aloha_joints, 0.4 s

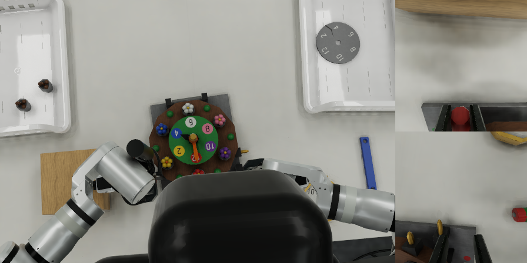R joints -35 -44 63 -114 -22 77 71, 209 -134 67, 14 2 -99, -99 -9 -14, 30. L joints -25 29 -37 -101 27 82 -50, 235 125 52, 0 -10 -100, 100 9 -1, 20. Camera 134 10 1181, 18 -1 -98, -7 -100 0
[-0.431, 0.501, -0.651, -1.758, 0.471, 1.424, -0.870, 0.23, -0.603, -0.773, 1.102, -1.982, -0.382, 1.344, 1.232, 0.34]

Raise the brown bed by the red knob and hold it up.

[-0.436, 0.519, -0.628, -1.848, 0.496, 1.500, -0.891, 0.00, -0.603, -0.773, 1.102, -1.982, -0.382, 1.344, 1.232, 0.35]
